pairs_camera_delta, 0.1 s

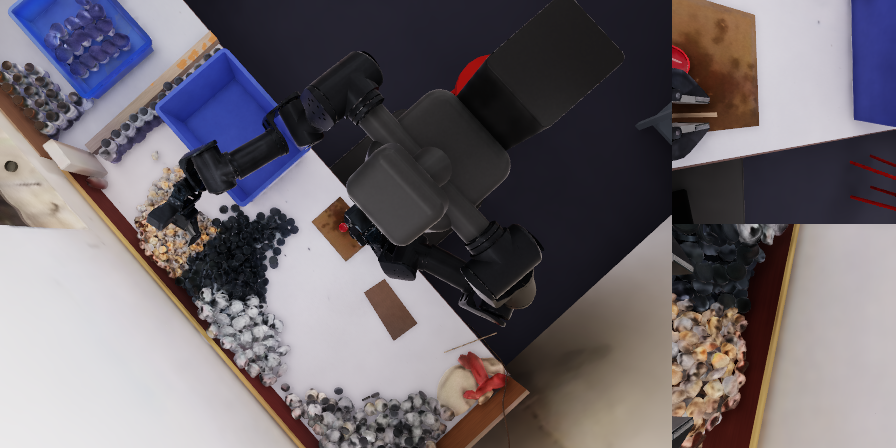R -476 37 1264, -45 69 57, -84 -55 1, 107. L 50 -23 1398, -40 -44 81, 77 -63 4, 17. Camera 1418, 0 -5 -100

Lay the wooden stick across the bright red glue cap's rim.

L: position x=+0 y=+0 z=+2 rotation rx=+0.0 ry=+0.1 rz=+0.0 grip=-1
